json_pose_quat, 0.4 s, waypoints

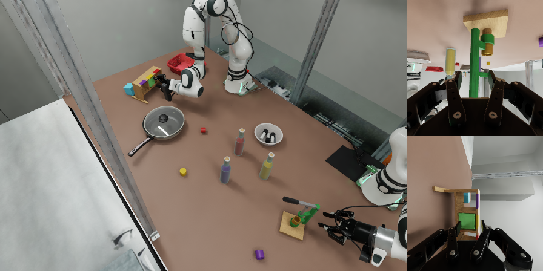R 482 -787 122, 39 -91 -16, 8 -14 99, 58. L 410 443 145, 23 -86 -46, 96 27 -3, 51. Camera 1019 443 1100, -39 -52 -76, -80 61 0
{"right": {"position": [0.482, -0.787, 0.122], "rotation": [0.637, 0.744, 0.158, 0.125], "gripper": 0.058}, "left": {"position": [0.410, 0.443, 0.145], "rotation": [0.406, 0.511, 0.685, -0.323], "gripper": 0.051}}

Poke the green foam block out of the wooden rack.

{"right": {"position": [0.479, -0.827, 0.125], "rotation": [0.630, 0.752, 0.145, 0.130]}, "left": {"rotation": [0.408, 0.511, 0.683, -0.325], "gripper": 0.050}}
